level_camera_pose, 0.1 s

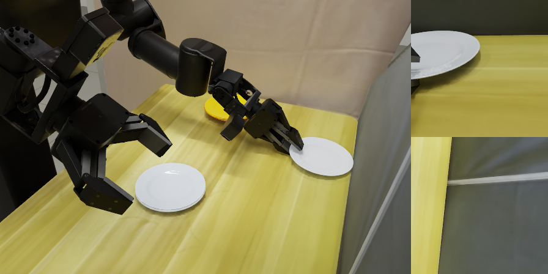R -55 291 346, 78 58 -25, -28 -4 -96, 107. L 207 501 730, 75 58 -31, -54 81 22, 17. Camera 524, 0 55 84, 100 0 0
R486573337578558475472496404107 L552625433575558469446581522017

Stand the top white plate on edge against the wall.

L553622432575558469447582523000
